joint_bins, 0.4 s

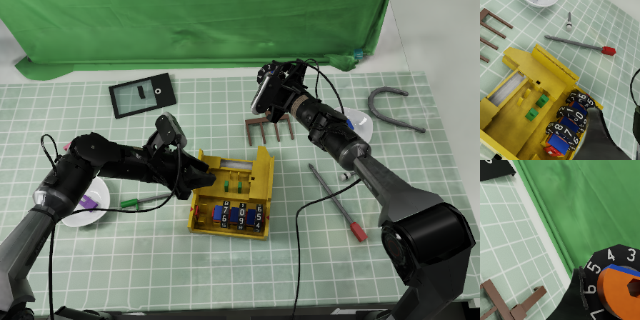R joints 20 108 -77 -58 -7 6, 518 -72 219, 82 42 -38, 55 -41 73, 64. L joints -13 82 -61 -57 61 65, 275 65 233, 15 -79 -59, -84 -42 35, 30. Camera -1 -1 860, 44 0 -90, 0 -100 0

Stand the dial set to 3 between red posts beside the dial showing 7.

131 112 152 113 103 110 59 128 128 128 128 128 128 78
